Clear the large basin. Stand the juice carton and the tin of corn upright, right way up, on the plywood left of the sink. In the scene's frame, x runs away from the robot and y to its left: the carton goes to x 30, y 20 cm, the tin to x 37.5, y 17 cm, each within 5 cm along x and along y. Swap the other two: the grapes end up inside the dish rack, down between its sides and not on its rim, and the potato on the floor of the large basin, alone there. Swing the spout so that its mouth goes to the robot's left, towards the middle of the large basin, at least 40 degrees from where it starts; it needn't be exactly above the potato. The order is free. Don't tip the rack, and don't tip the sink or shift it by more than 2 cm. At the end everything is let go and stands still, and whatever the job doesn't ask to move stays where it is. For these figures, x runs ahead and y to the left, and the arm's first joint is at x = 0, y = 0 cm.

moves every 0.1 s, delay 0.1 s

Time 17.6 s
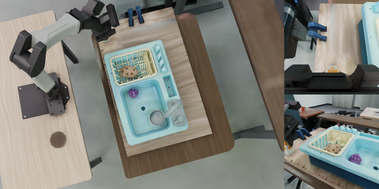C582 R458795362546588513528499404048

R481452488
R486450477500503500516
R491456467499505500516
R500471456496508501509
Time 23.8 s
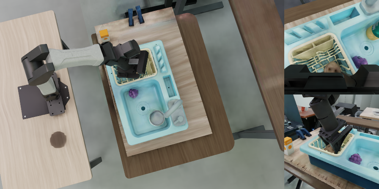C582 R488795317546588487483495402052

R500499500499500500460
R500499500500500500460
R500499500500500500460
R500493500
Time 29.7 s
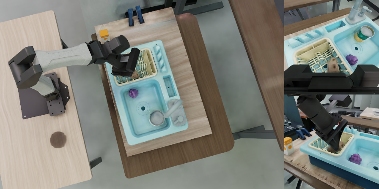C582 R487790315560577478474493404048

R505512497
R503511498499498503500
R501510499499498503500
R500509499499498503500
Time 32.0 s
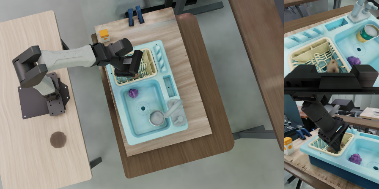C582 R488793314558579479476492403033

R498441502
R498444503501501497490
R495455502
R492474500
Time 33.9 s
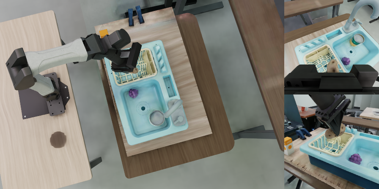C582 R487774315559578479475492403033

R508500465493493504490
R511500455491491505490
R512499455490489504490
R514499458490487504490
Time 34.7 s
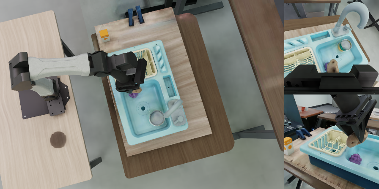C582 R491773293555579472487476404033

R516500467493489501490
R517505468492489502490
R519510467492488502490
R518512469492489502490
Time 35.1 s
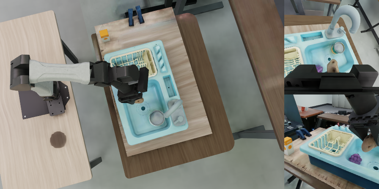C582 R493773281555578470494468406033

R517521469493490502490
R515529473493490501490
R511541482495492502490
R506546490497494503490
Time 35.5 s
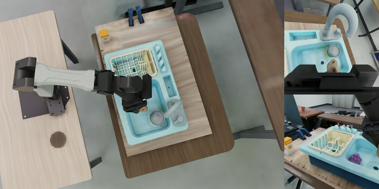C582 R497776272557576468500461408033

R506542496499495502490
R507530498500496499490
R507524497500497498490
R506522497500497498490
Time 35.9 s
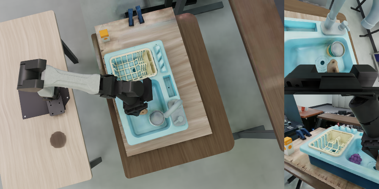C582 R497786271556577468504459409033

R504523497
R502525497
R501524498
R500521497
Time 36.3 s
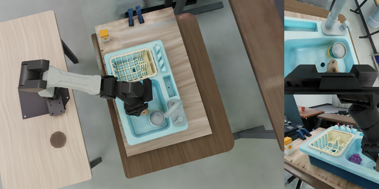C582 R498789271558575468504459409033

R500520498
R499521498
R499521498
R498520498501499503490
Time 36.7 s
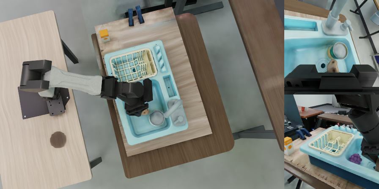C582 R499791271559575468503459409033

R498518498501499503490
R498515498
R498514498
R498513498
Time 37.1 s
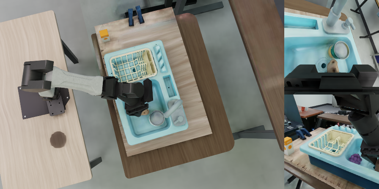C582 R499792271558575468504459409033

R498513498
R498512498
R497509499
R499504500
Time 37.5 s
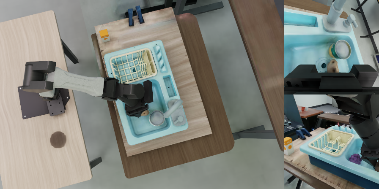C582 R499794270557576469504459409033

R498504500
R498504500
R498504500
R497504500
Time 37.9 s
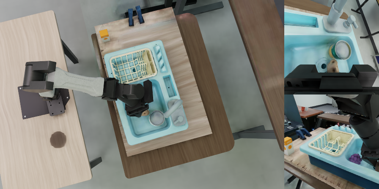C582 R499794270558576469505459409032

R497504499
R497503499
R497503499
R497503500
R497503500
R497503500500500501525
R497503500500500501525
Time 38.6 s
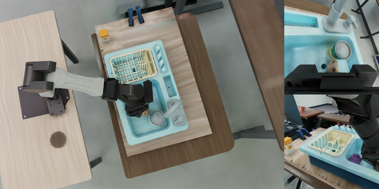C582 R499794270558575470505459409032

R497503500500500501524
R499499501500500501505
R502496502
R502496501
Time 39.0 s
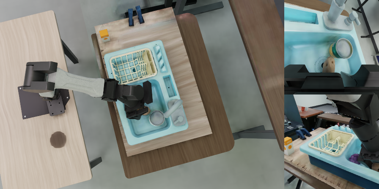C582 R498796270557576470505460409057

R502496501
R500494502
R498491502
R493484504
R488478506
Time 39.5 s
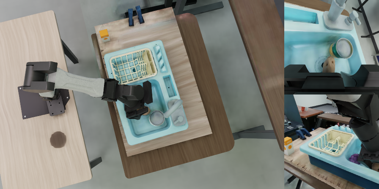C582 R498796270556577470506460409056

R480464510
R478452513499501496500
R479447515500503496507
R479449514500506497507
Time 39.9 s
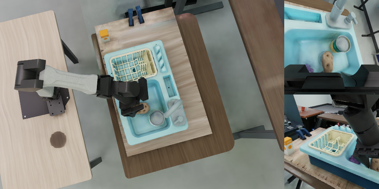C582 R491789273554578470507460408057

R484458512501511500505
R488464511502515501500
R493474509503520503500
R496484508504524504500
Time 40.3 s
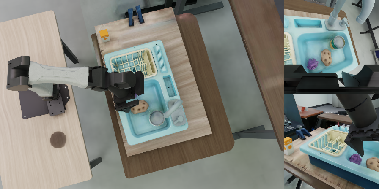C582 R487777277550580467500462408064

R498495507506526506500
R497501507506528507500
R498499508507528506500
R500496509507528504500
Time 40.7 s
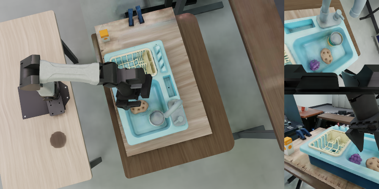C582 R487777279534586462482466408064

R501495510508528503500
R501495510508528502500
R501497510508528502500
R501498511509527502500
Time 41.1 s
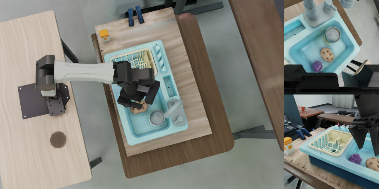C582 R488777282517590461461470413064

R502498512511527501500
R504498512511528501500
R505498512512528500500
R506499513512527500500
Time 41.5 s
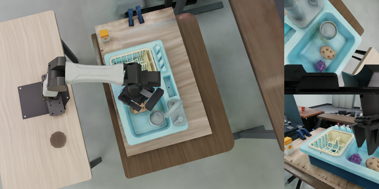C582 R488778285503594466441474423064

R505499514512527499500
R506499514512526498500
R508498514512526497500
R510498513512526496500
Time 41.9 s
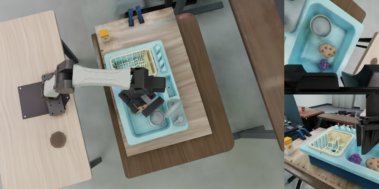C582 R488779288492597477424479438064

R511498510509519495500
R511498510509519495500
R513498511510519494500
R513499510510519494500
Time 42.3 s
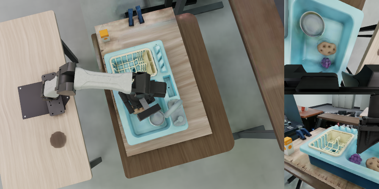C582 R488779290488598487413483453064

R514500509509518494500
R512500507506514495500
R510501506505511495500
R509501504503507496500
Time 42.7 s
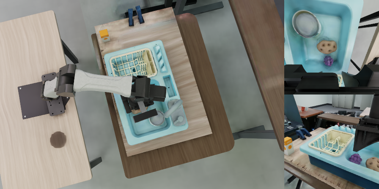C582 R489779292488599496407487466064

R509500502502505496500
R510498501501503495500
R510498500501502495500
R510498499500502495500
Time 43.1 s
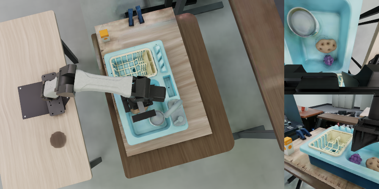C582 R489780293487599498406487469064

R509498499500502495500
R508498499500501495500
R506498500500500496500
R503498500
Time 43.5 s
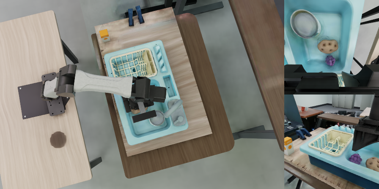C582 R491780293490599499405490471064

R500498500
R498497500
R497497500
R498497500
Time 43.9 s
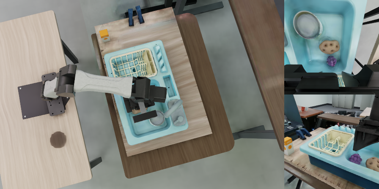C582 R492781293491600499405491471064

R498497500
R499497500
R499498500
hold
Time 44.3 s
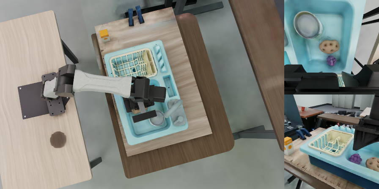C582 R492780293492600499405492471064

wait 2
R499505499
R499510499
R499522499
R501529498
R504527498
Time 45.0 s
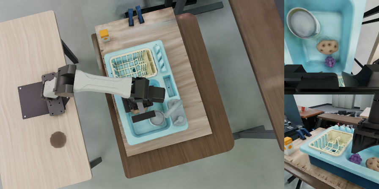C582 R490784293489599499405490471064

R507523498
R510519498499500496500
R509519498500500497500
R507517499
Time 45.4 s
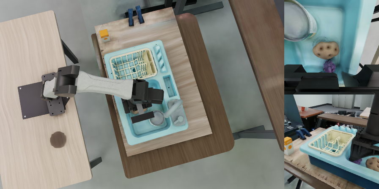C582 R489790293489599499405490471064

R506516499
R504515499
R504515499
R504516500
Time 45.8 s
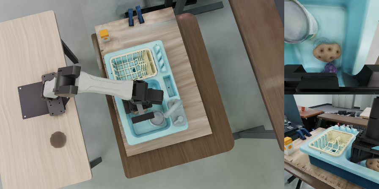C582 R490793293491600499405491472064

R503517500
R502515500
R502513500
R502511500
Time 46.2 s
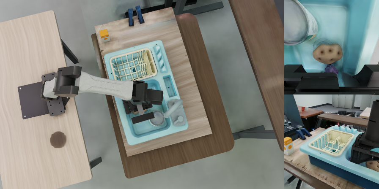C582 R491795292492600499404492472064

R502510500
R501510500
R501510500
R500510500
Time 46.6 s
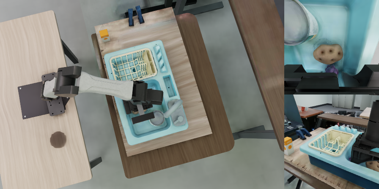C582 R491795292493600499404493472064

R500509500
R499506500
R499502500
hold
